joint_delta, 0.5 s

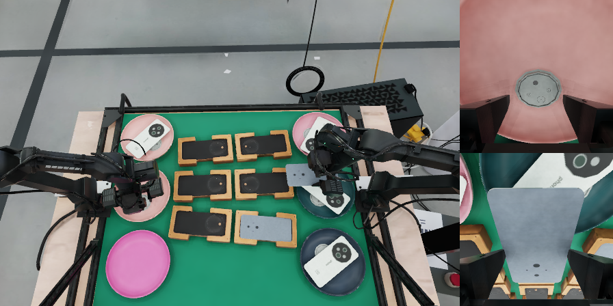R joints -27 56 37 -49 -12 -25, 64 -261 103, -1 42 -91, -100 -1 0, 73. L joints 12 68 28 -50 10 88, 2 312 27, -17 -3 -99, 23 -97 -1, 65. Camera -274 -6 989, 42 1 -91, -1 -100 -2

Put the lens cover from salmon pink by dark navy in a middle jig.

R500500500500500500459 L500510486524500503500
